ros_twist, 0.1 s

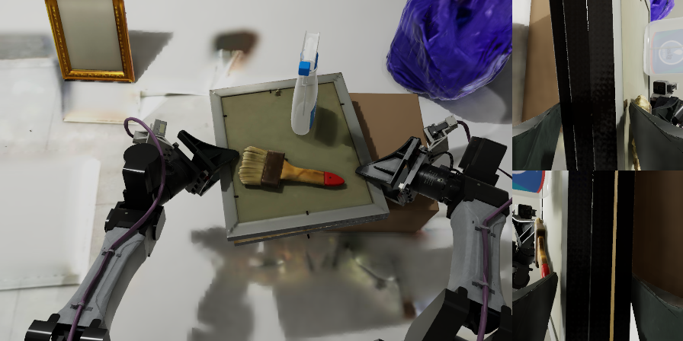R 353 -218 224, 57 75 -34, 2 -42 -91, 69. L 390 64 214, 73 -61 -31, 8 -37 93, 65. Camera 3 0 963, 44 0 -90, 0 -100 0

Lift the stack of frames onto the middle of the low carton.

right_twist: {linear: {x: 0.050, y: -0.122, z: 0.003}, angular: {x: 0.01, y: 0.00, z: -0.19}}
right_gripper: {position: 0.056}
left_twist: {linear: {x: 0.084, y: -0.128, z: 0.010}, angular: {x: 0.00, y: 0.00, z: -0.15}}
left_gripper: {position: 0.055}
